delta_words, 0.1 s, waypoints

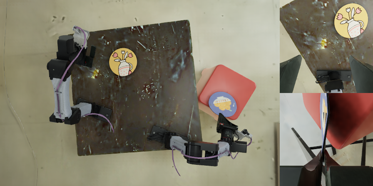R 255 1558 -88, 17 57 81, -16 82 -54, 3. L -412 1249 208, 17 87 46, 94 0 -34, 87. Camera 1559, -12 99 2, 99 12 0

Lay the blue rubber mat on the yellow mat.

R right 8 up 112 away 31 tipnear 1 cw 1 tipright 1 close 3 L right 0
